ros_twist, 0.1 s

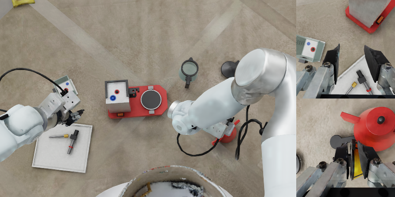R 353 -271 62, 10 -52 -85, -77 51 -40, 14. L 430 213 164, 33 -35 -88, -82 -57 -8, 35. Camera 102 24 1435, 25 -3 -97, -11 -99 0

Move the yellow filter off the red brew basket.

right_twist: {linear: {x: 0.000, y: 0.000, z: 0.000}, angular: {x: 0.00, y: 0.00, z: 0.00}}
right_gripper: {position: 0.000}
left_twist: {linear: {x: 0.000, y: 0.000, z: 0.000}, angular: {x: 0.00, y: 0.00, z: 0.00}}
left_gripper: {position: 0.035}
